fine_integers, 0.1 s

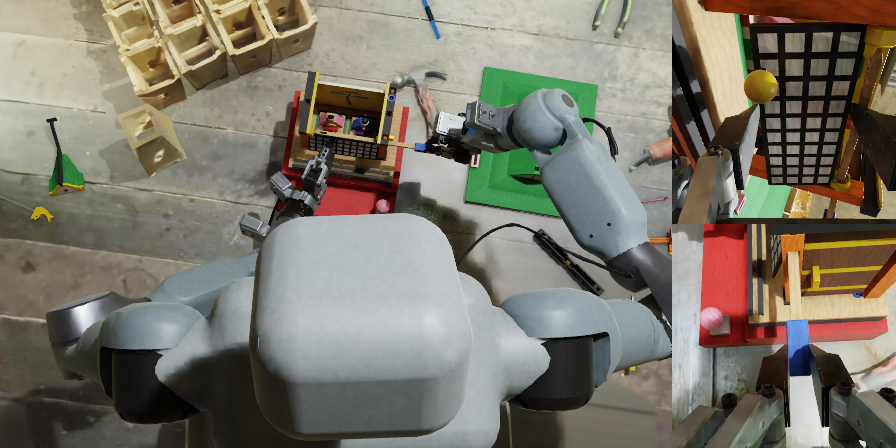R 389 -174 190, 11 52 -85, 98 -19 1, 14. L 403 13 145, 86 -42 -29, 30 -5 95, 58. Camera 13 18 1544, 17 -1 -99, -3 -100 0
38891,-17449,18974,-21031,-17402,-6074,1391,40299,1325,14451,15885,10922,7033,5778

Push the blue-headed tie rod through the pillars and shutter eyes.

38905,-17125,18974,-21015,-17402,-6076,0,40296,1312,14456,15880,10926,7035,1714
